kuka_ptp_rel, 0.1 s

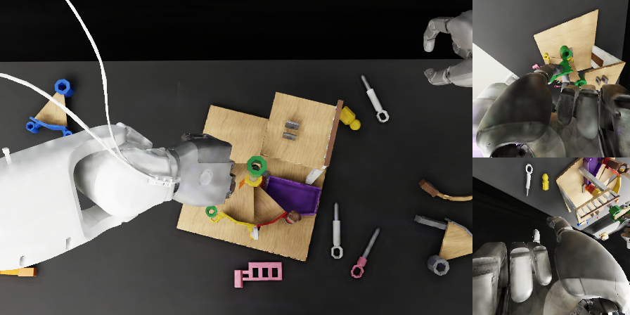R joints 101 -51 -16 70 -81 13 7, 583 -268 250, 2 26 -97, -100 6 0, 30, tips -50 -75 196, -46 -113 196, -26 -77 96, -8 -80 90, 10 -86 79. L joints 130 -43 -47 111 -122 -4 21, 388 83 236, 25 5 -97, 26 -97 1, 2, tips -41 90 187, -40 98 187, -25 79 99, -6 81 93, 14 87 84. Camera 260 33 1030, 20 0 -98, 2 -100 0

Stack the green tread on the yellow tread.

R: GRIP(31.3)
L: PTP_REL {A1 -0.13, A2 0.41, A3 0.01, A4 -0.40, A5 0.32, A6 0.16, A7 0.31}
L: GRIP(0.0)
